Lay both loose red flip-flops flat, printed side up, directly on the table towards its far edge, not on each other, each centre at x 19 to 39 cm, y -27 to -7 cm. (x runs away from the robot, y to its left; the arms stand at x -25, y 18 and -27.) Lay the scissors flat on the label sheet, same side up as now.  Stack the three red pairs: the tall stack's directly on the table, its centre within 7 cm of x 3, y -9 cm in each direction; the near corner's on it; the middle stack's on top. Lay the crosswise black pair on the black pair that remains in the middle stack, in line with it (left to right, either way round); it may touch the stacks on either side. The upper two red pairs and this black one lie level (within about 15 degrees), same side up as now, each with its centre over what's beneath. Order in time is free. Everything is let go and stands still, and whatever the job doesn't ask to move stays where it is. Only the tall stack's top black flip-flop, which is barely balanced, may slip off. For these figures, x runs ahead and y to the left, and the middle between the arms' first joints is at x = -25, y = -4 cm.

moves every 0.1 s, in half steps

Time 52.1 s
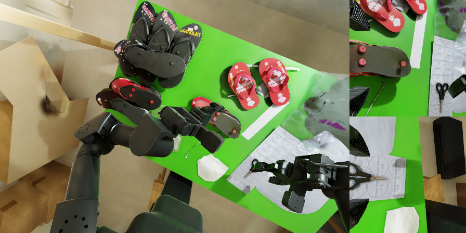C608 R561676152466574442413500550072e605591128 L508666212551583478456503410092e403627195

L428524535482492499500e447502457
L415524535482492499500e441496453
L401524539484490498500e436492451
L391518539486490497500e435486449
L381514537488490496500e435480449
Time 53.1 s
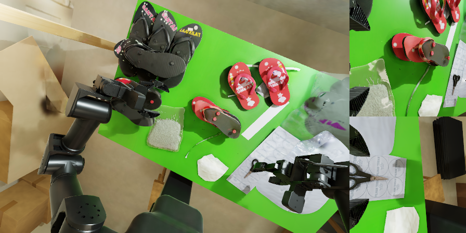C608 R561676152466574442413500550072e605591128 L457668227559574468464489407092e374617173

L380464524506498500500e453454470
L390462522507498501500e459454474
L404458520509500501500e465456478
L418458517511502500500e469460483
L432462513509502501500e475464487
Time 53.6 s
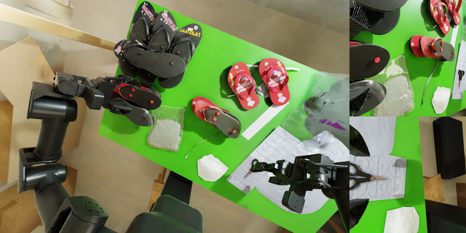C608 R561676152466574442413500550072e605591128 L430656232560575474463497407092e364606167

L446468510507502501500e481470491
L460476508507502501500e487478495
L476486506e492486497
L490494502e497494499
hold
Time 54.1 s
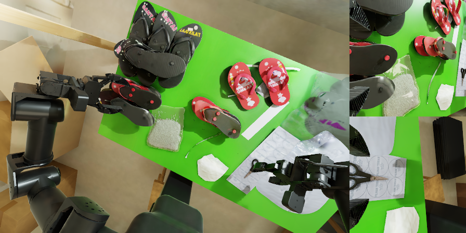C608 R561676152466574442413500550072e605591128 L423652233559577476462500407092e362602166

hold
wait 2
L500522500
L501546502
L500560500e494486511
L500560500e493482514
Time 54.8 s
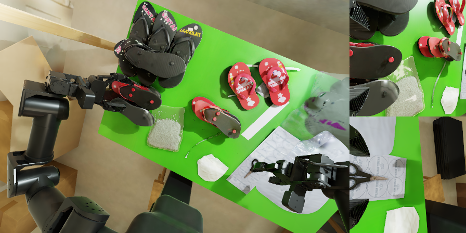C608 R561676152466574442413500550072e605591128 L423660234560577477462501407092e362601167

L498560494
L498560496
L500558500
L500558500
L502542499
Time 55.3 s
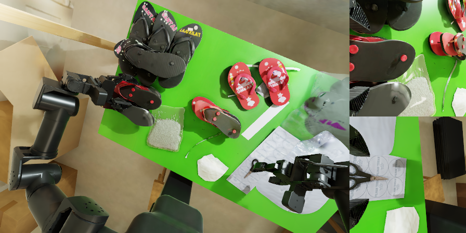C608 R561676152466574442413500550072e605591128 L423674234559577476462500408092e363603170

L502528499
L500512500500498500463
L500504500500498500463
L500502500500500500470
L502502499500500500479
